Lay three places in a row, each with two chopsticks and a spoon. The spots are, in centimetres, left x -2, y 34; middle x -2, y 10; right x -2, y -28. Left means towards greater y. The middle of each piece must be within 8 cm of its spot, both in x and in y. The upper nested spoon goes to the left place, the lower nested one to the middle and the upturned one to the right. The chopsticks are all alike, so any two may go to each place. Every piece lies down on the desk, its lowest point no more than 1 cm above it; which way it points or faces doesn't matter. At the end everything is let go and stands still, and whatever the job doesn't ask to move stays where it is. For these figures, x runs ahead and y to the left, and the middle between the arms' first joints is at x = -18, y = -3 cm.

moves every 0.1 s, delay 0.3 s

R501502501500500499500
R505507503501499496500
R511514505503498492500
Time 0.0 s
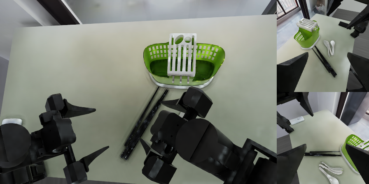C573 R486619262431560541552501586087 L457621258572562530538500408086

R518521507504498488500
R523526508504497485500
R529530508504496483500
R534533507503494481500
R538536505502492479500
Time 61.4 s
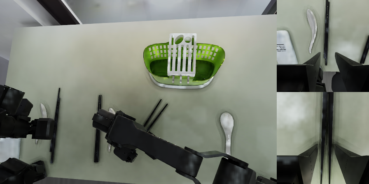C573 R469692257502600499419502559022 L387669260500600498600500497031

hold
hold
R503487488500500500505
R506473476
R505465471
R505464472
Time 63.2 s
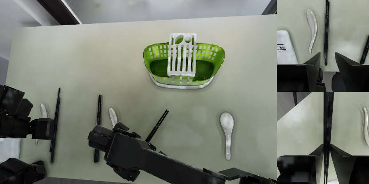C573 R476678248502600500416502555011 L387669260500600498600500497031

R551502511500485500500
R554505507500484500500
R554507503500484500500
R552509499500484500500
R548511496500485501500
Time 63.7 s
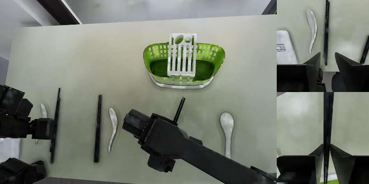C573 R499678254502600499406502533011 L387669260500600498600500497031

R543512493500486501500
R535512493500489500500
R525509494500492500500
R515506495500495500500
R505502498
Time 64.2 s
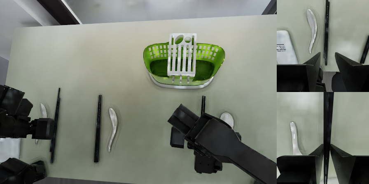C573 R522683251502600499400502508011 L387669260500600498600500497031

hold
hold
hold
hold
R500503500
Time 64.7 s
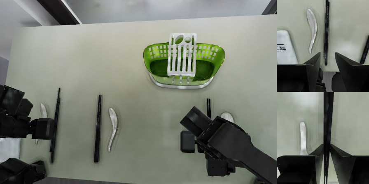C573 R526684250502600499400502505011 L387669260500600498600500497031

R500505500
R500507500
R501506500
R501506500
R500505499
R500505499
R500505500
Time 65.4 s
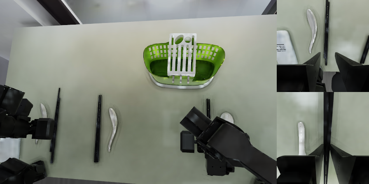C573 R526687250501600499400501505011 L387669260500600498600500497031

R501506500
R501505500
R500504500
R500504500
R500505500
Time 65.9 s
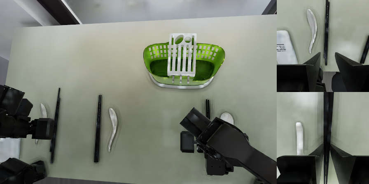C573 R526689250501600499400501504011 L387669260500600498600500497031

R501506499
R500505500
R500502500
hold
hold
